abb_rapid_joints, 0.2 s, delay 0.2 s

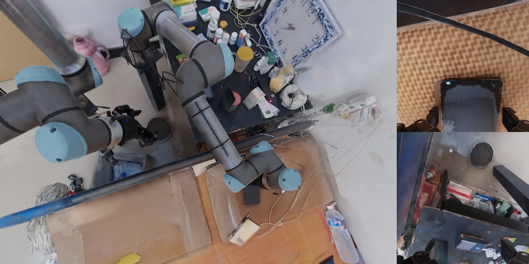R joints 76 -103 115 -91 -59 -101, 402 -44 440, -3 54 -84, -99 9 9, 87. L joints 77 -18 31 -103 -94 28, 886 129 124, -2 -7 -100, 66 75 -7, 87. Camera 623 -97 1041, -12 24 -96, 73 68 8
T_ROB_R: MoveAbsJ [75.8,-102.5,114.7,-91.4,-59.2,-100.5], vmax, fine, tool0;
T_ROB_R: g_MoveTo 87.1;
T_ROB_L: MoveAbsJ [76.5,-17.8,31.1,-103.0,-94.4,28.2], vmax, fine, tool0;
T_ROB_L: g_MoveTo 87.5;

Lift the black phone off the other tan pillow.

T_ROB_R: g_MoveTo 87.5;
T_ROB_L: MoveAbsJ [76.4,-17.2,31.3,-103.8,-94.2,27.9], vmax, fine, tool0;
T_ROB_L: g_MoveTo 87.4;
